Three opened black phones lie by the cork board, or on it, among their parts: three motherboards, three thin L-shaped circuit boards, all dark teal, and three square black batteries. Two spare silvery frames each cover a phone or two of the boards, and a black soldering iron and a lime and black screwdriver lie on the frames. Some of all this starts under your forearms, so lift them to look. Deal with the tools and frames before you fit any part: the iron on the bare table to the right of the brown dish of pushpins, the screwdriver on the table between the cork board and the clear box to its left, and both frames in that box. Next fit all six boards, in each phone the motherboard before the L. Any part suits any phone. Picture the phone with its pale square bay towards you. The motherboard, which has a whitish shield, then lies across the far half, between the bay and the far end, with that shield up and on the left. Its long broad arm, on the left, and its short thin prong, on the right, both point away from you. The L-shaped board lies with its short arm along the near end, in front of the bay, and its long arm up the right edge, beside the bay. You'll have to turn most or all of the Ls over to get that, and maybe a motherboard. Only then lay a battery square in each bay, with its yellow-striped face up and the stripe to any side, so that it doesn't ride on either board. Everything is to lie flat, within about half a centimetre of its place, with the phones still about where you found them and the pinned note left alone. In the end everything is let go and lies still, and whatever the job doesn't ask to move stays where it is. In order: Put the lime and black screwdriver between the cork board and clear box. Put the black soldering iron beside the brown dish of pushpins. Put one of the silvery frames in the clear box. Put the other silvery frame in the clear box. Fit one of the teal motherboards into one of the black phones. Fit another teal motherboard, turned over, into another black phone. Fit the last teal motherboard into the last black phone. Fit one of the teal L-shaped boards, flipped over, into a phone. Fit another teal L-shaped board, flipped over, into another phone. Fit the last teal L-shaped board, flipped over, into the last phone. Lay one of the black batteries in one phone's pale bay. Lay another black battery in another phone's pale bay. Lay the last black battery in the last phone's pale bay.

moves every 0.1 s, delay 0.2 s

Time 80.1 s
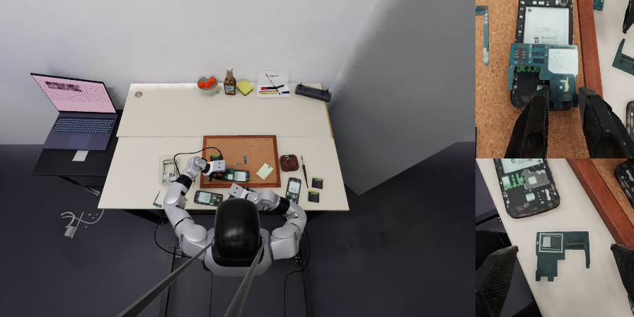C564 R490744317441576528543501590077e553713291 L480742342565575495497497400022e437696301

L498500502
L498500502
L499500502
hold
hold
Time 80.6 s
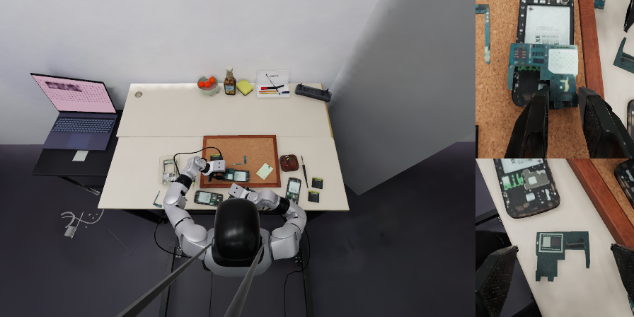C564 R490744317441576528543501590077e553713291 L480742342565576496497497400022e437696301

hold
hold
L501502500
L501505500
L501507500
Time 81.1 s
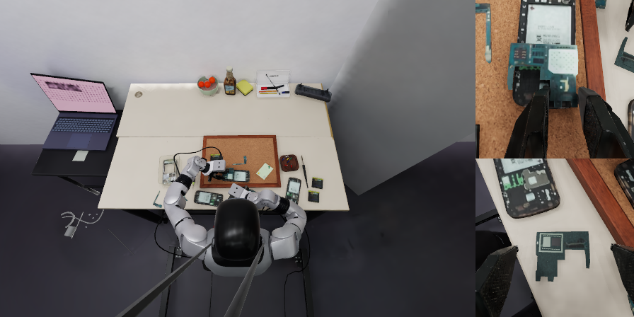C564 R490744317441576528543501590077e553713291 L480742342565576496497497400022e437696301

L501509500500499500500
L500510499
L500510499
L499509499
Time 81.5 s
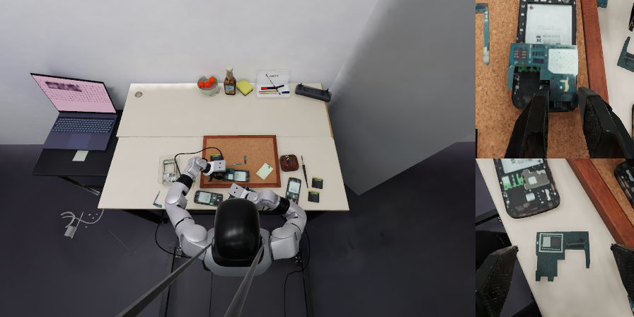C564 R490744317441576528543501590077e553713291 L481744343565576496497497400022e438697301

L499508499
L499507499
L499505499
L499504498
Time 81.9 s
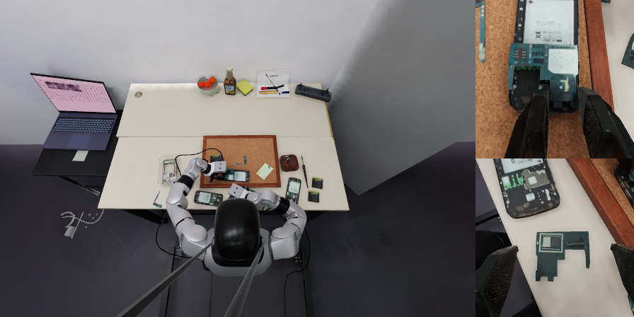C564 R490744317441576528543501590077e553713291 L481746343565576496497497400022e438698301

L499503498
L499503498
L499502498
L499502499
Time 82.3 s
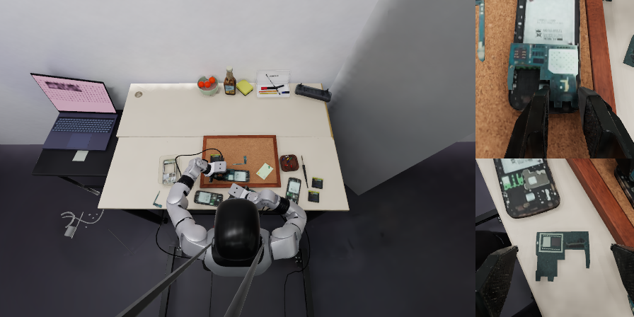C564 R490744317441576528543501590077e553713291 L481746343565576496497497400022e439698301

hold
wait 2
L499500500500499501490
L498500501500498501490
hold
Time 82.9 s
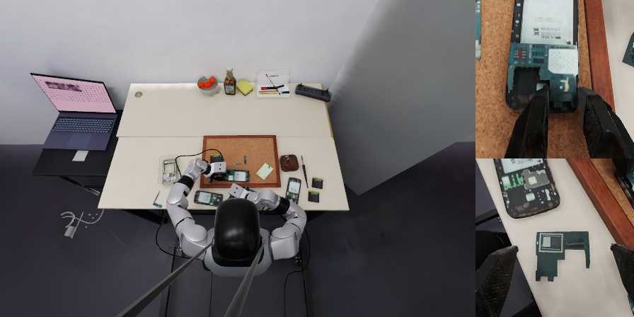C564 R490744317441576528543501590077e553713291 L481747342565576496497497400022e438698301

hold
L500499500500500500514
L500499500500500500514
L500500500500500500510
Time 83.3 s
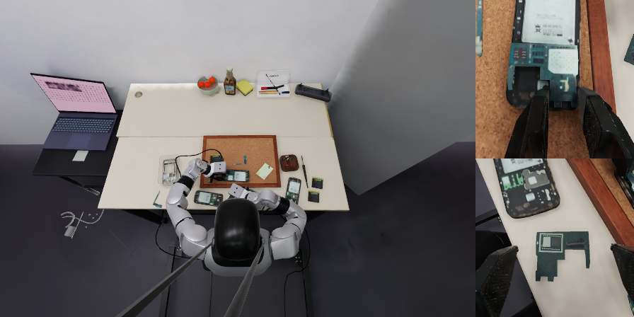C564 R490744317441576528543501590077e553713291 L480747342564577496499497400025e438698301

hold
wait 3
L500495500
L500490500
L501481500
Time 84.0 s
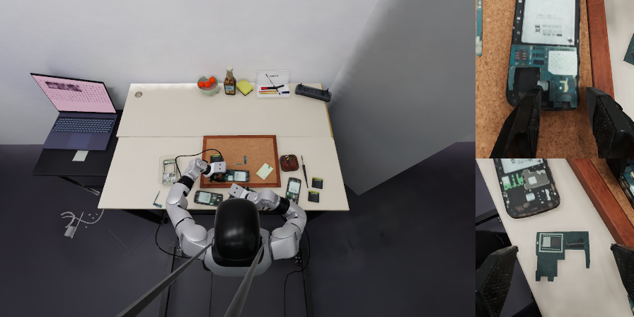C564 R490744317441576528543501590077e553713291 L480747342564577496499497400035e438697301

L503474501
L504480501
L504489500
L503495501
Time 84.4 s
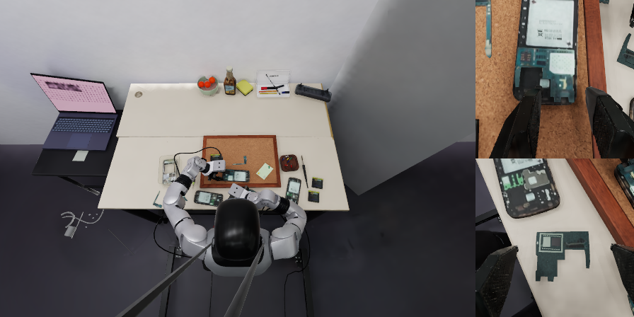C564 R490744317441576528543501590077e553713291 L479741343563578497499497400035e436695301

L503495501
L502496502
L502496502
L502497501
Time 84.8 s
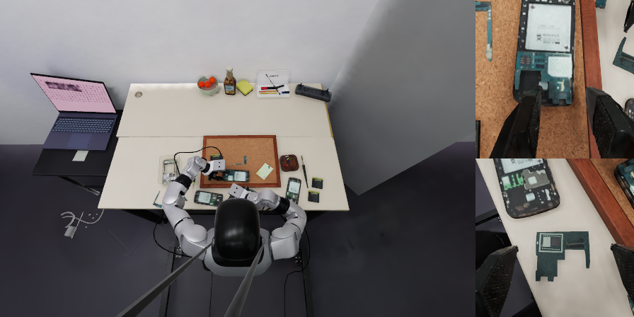C564 R490744317441576528543501590077e553713291 L480741342563577497499497400035e436695301

L502498501
L501498501
hold
hold
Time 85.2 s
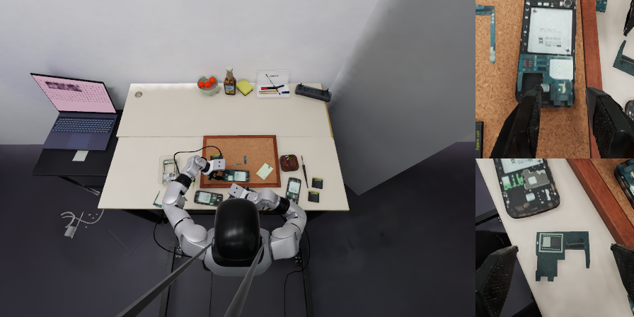C564 R490744317441576528543501590077e554713291 L480740343564577497499497400035e436694301

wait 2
R505498504
R510495509
R520491517
R525489523
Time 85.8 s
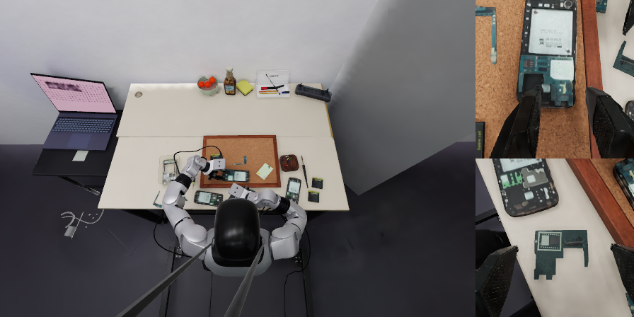C564 R492743317441576527543501590077e556711291 L480740343564577497499497400035e436694301

R524490522
R522491523 L501500497500501501540
R525492525 L502501494500503502540
R524493525 L502501493501504502530
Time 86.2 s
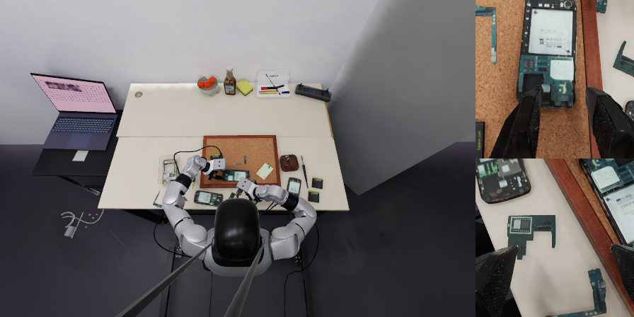C564 R500741324441576526543502590077e562705291 L480740343564577497499497400048e436694301

R518495519 L502502486501507506511
R514497515 L503502479502510509500
R511498511 L504504472503514512500
R505498507 L506505469504516513500
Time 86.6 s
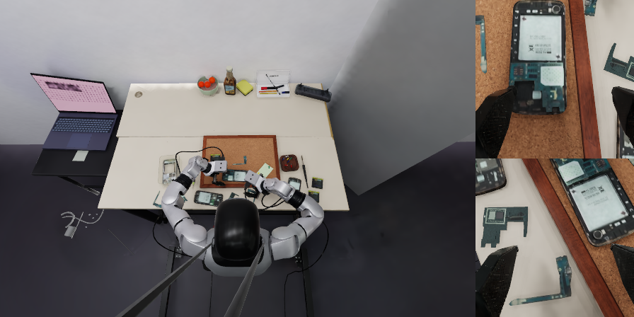C564 R508739330441576527543502590077e566700290 L482739338561579492491497400078e435693300

R501498504 L506507469504517513500
R502498504 L505509472503515512500
R501498503 L502509479502511510500
R501498503 L500508484502509509500
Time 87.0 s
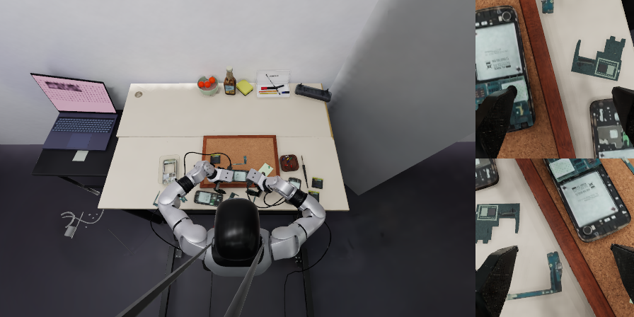C564 R509739331440576527543502590077e567699290 L485740328548586485472499404078e433691300

R501498503 L499507487502507508500
R501498502 L500507488502506506500
R501498502 L500506490502505505500
L501505491502505504500
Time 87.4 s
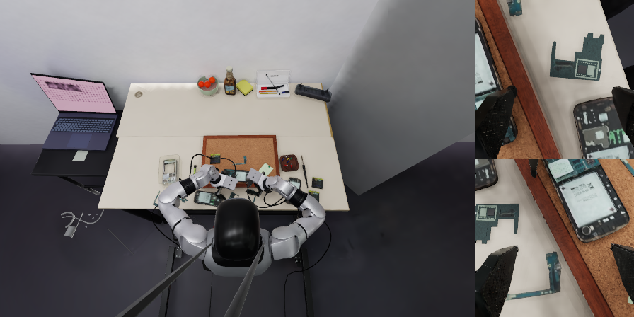C564 R509739332441576527543502590077e567699290 L485742322540590482463498407078e434690300

L500504494502504503500
L500504494502504503500
L500505494502504504500
L500505494501504504500
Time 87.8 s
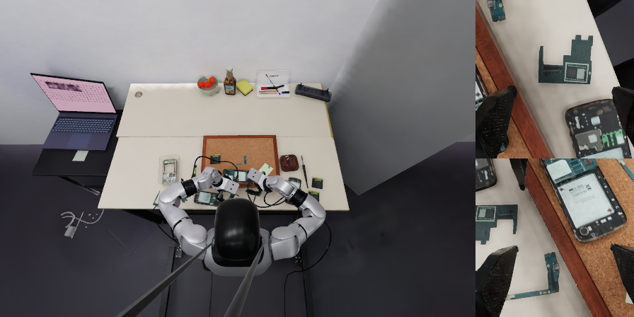C564 R509739332440576527543501590077e567699290 L485743320536591481459498409078e434690301

L500504497501502503500
L499503499
L499502500
L499502500
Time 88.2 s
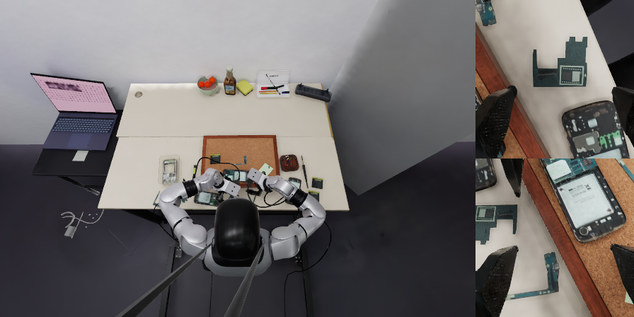C564 R509739332440576527543501590077e567699290 L486744318533592481457497410078e434690301

L499502500
hold
hold
hold
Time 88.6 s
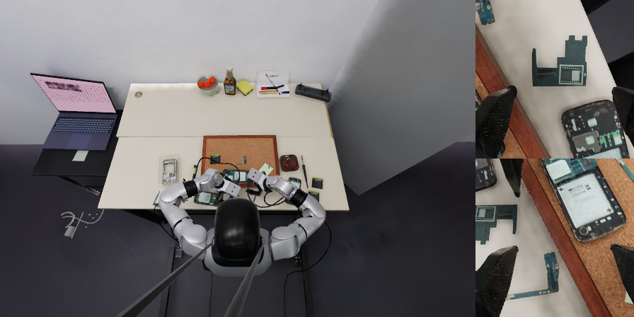C564 R509739332441576527543501590077e567699290 L486744319533593482456498410078e435690301

L502505499
L504510499
L506518498
L506524500
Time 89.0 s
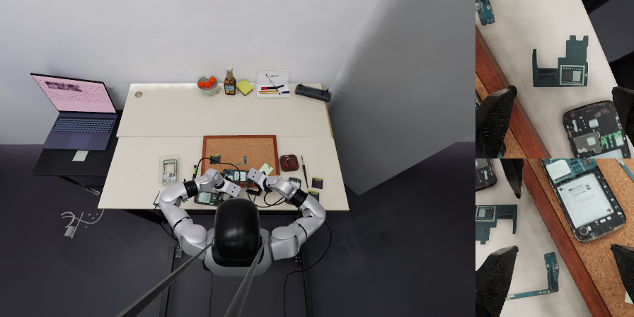C564 R509739332441576527543501590077e567699290 L487746318533593482455498411078e436692301

L504521500
L502517501500498500500
L499511501
L500507500
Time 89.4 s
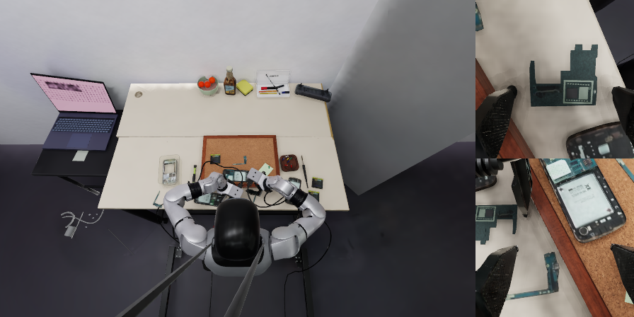C564 R509739332441576527543501590077e567699290 L489752318533593482456498410078e437695302

L498506499
L498505498
L498505498499499501494
L498505498499499501494
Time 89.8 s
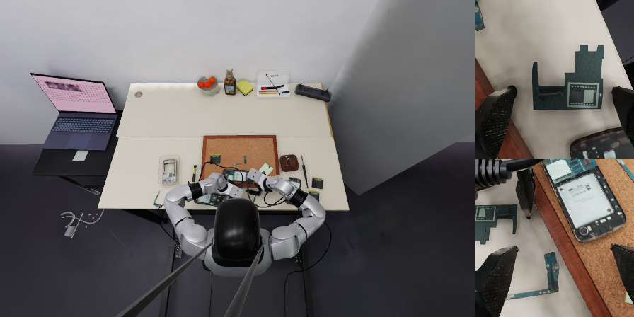C564 R509739332441576527543501590077e567699290 L489752318534593483456499410078e438695302

L497505498499499501488
L497505497498500501488
L497505497498499501488
L497505497499499501488
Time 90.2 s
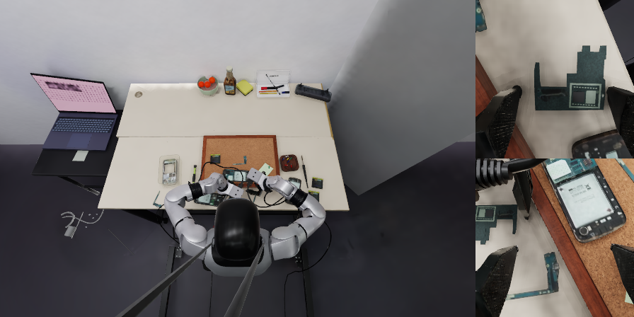C564 R509739332441576527543501590077e567699290 L490752318534593483456500410065e438695302

L497505497499499501488
L497504498499499501488
L496505498499499501494
L496505498499499501494
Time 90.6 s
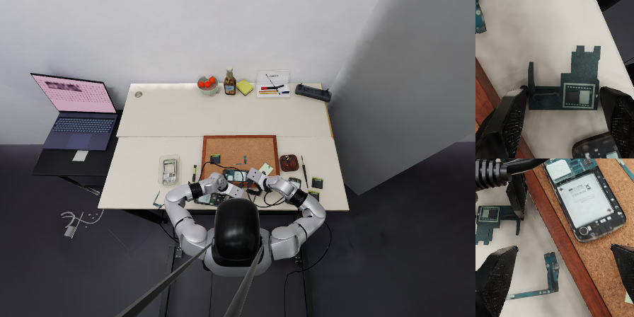C564 R509739332441576527543501590077e567699290 L490752318534592483455500411058e438695302

L496502498499499502494
L496500498499498502504
L496491498
L497483498
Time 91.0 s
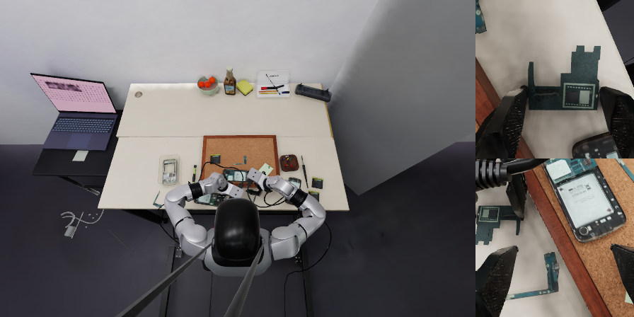C564 R509739332441576527543501590077e567699290 L490752318534593483455500410058e437695302

L498479499
L502477499
L502484500
L501491500
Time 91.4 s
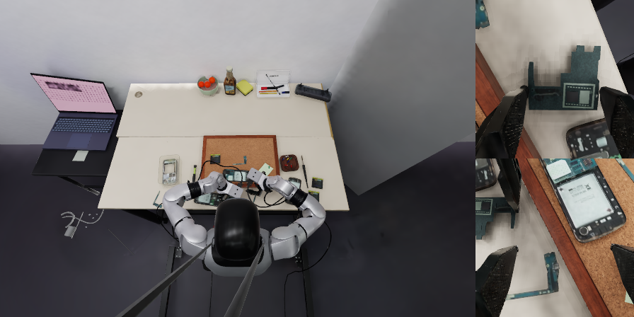C564 R509739332441576527543501590077e567699290 L488748318532593483457498410058e437693302

L501495500
L501496500
L501496500
L501496501
L501497501
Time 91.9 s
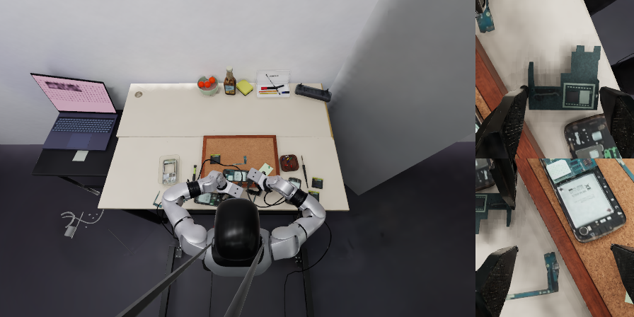C564 R509739332441576527543501590077e567699290 L488746318532593483457498410058e436692302

L501498501
hold
hold
hold
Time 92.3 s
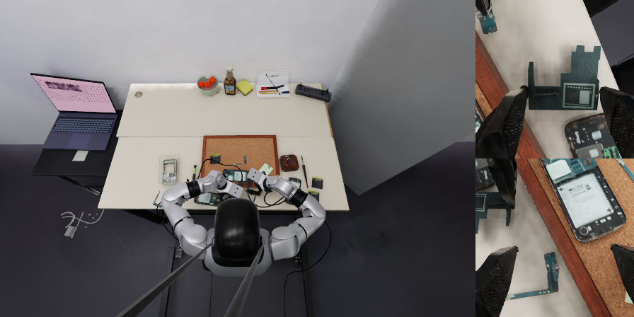C564 R509739332441576527543501590077e567699290 L489745318533593483457499410058e436691302

hold
L500497500501500497506
L499494501502500495500
L499487501504500489500
L500483501505500485500
L500478502507500481500
L503475502508501479500
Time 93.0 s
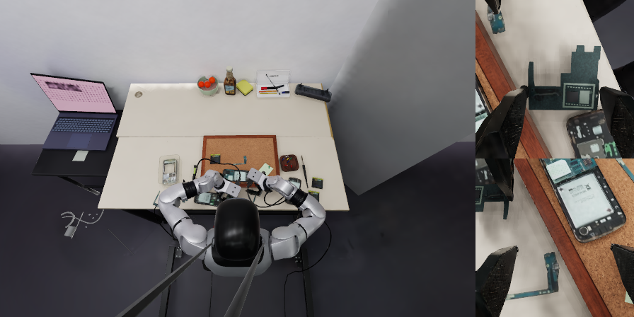C564 R509739332441576527543501590077e567699290 L487741319544589488459508409058e431690297

R499497500499500503495 L502473502509501478500
R498494500498500505495 L503472502509502477500
R495487500495500511492 L502471503509501477500
R493483499492499516492 L502471504509501477500
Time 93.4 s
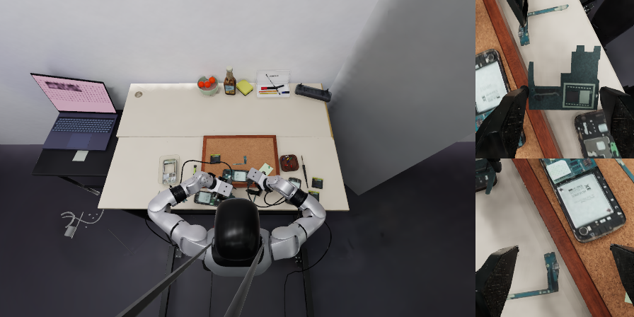C564 R509737333438574527543503590073e567699290 L487733320565576495463526411058e424689290

R492478499490499520492 L500471505509500478500
R491475499490498521492 L500471505509500478500
R491473499490498522492 L498471505509499478500
R491473500489498523492 L498472505509499477500
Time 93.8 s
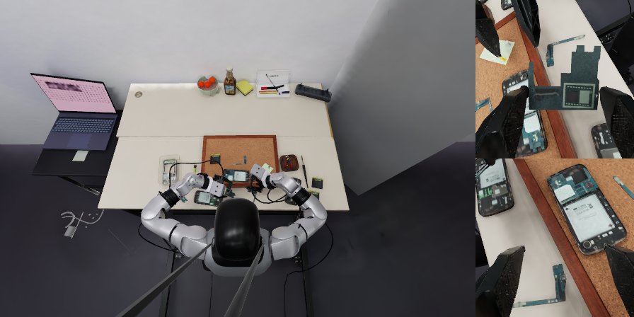C564 R507730333423561519539521590062e567699289 L487723321582557501471543414058e421689285

R490473500489499523492 L497472505509499477500
R490473500489499523493 L497472505509499477500
R490472499490498523495 L497472504508499477500
R491472499489498523500 L497473504508499478500
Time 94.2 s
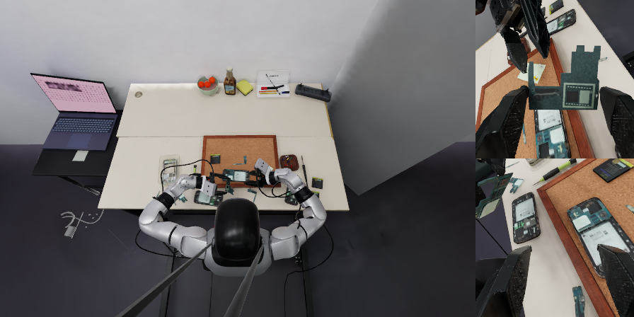C564 R504722333411544513532538587053e567699290 L486715323593536506483556419058e420692282

R491473499489498523500 L496473505508499478500e504520497
R492474500489498523500 L495473505508499478500e506521499
R492474500490498523500 L494473505508499478500
R492474500490498523500 L493473505508499478500
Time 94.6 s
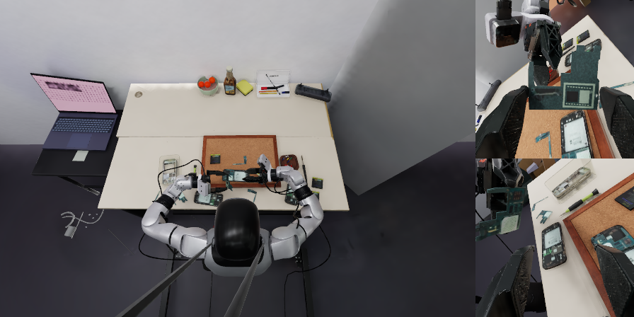C564 R501713333403521508518554582051e565701291 L486706324599510508499565424058e421697281

R492473500489498523500 L494476503507499479500
R492473500489498524500 L494478503506499480500
R493474500489498523500 L495485502504499485500
R493474500489498523500 L496489502503499489500
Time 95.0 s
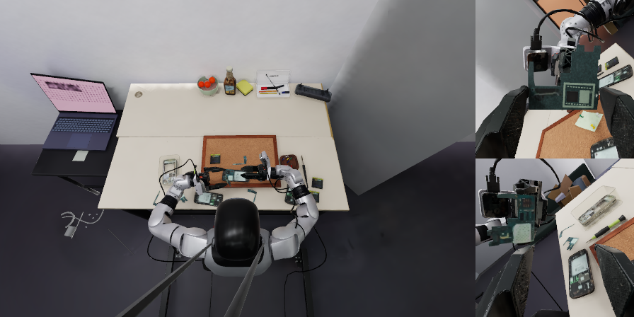C564 R498705334400496505501565576051e562704292 L484697326598485508517570431058e424702282

R492475499490498522500 L497495501501499494500
R491478498490498520500 L498499501500500497500
R493485498493498513500
R492490497496499508500
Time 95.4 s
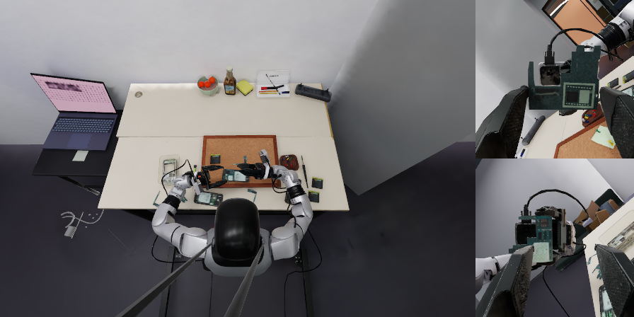C564 R495697334404472505483570569051e558708293 L484694326597476508523571433058e426705283

R490494495497499505500
R488494493498499505500
R490495494498499505500
R492496495499499504500
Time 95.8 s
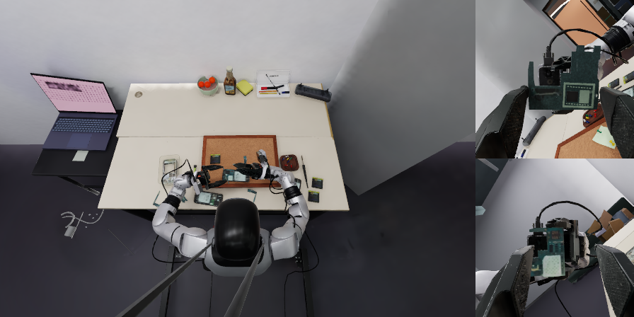C564 R492695334406466506478572566051e556710292 L483694326597475508524571433058e426705283

R492496495499499503500
R491497495
R491498494
R493498495
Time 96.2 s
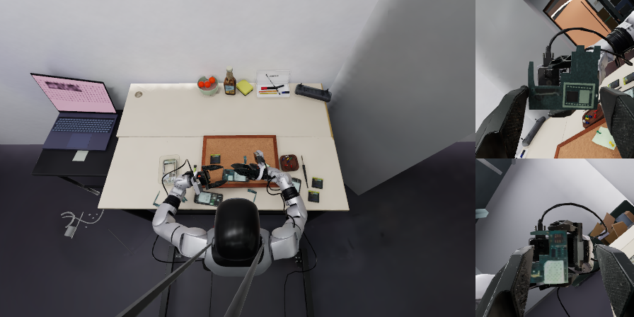C564 R490694333407464506477571566051e554711292 L483694326596475508524570433058e426705283

R496499495
R497499496
R498499496
R498499496
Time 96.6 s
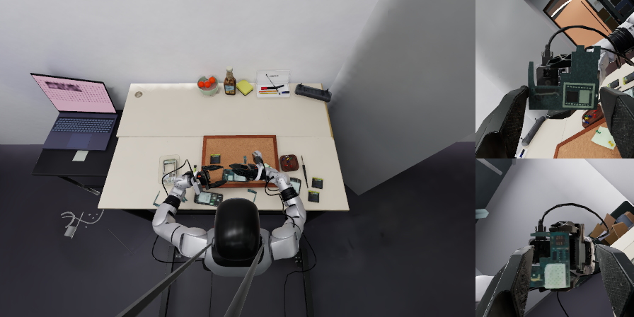C564 R489694333407464507477571567051e554712292 L483695326596475508524570433058e426705283

R497499496
R498499497
R499499498
hold
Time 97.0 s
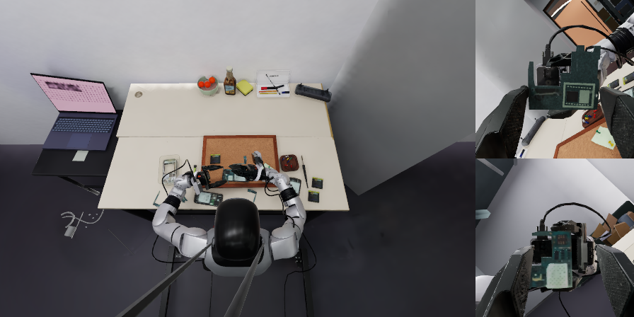C564 R488694332407463506476571566051e554712292 L483695326596475508524570433058e426705283

hold
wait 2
R496500499501499498494
R492500498502498497494
R489500497502498497492
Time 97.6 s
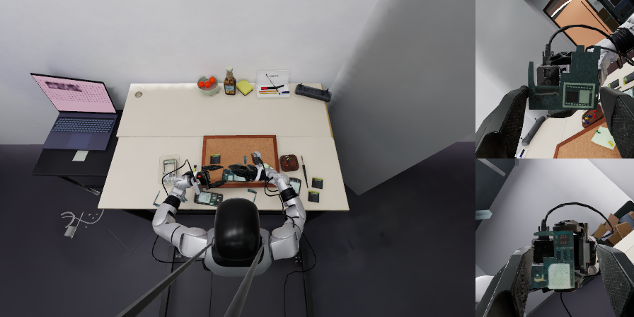C564 R488694332407463506475571566048e553712292 L483695326596475508524570433058e426705283

R489500496502498497494
R490501496501499497500
R491500496502499498500
R493499497
